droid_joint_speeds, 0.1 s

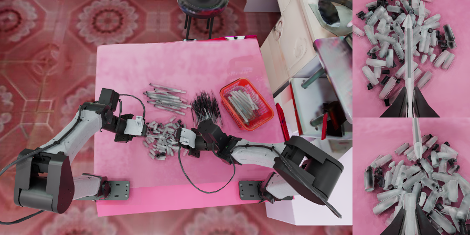R joints 52 95 29 26 -24 -19, 176 26 43, 12 80 -58, 99 -14 0, 9. L joints -10 84 44 -49 37 87, 206 172 69, -8 -60 -80, -99 13 0, 8. Camera 0 40 862, 33 -1 -94, 0 -100 1

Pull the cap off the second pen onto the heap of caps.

[0.01, 0.00, -0.01, 0.00, 0.00, 0.00, 1.00, 0.02, -0.01, 0.00, -0.01, -0.01, 0.03, 1.00]
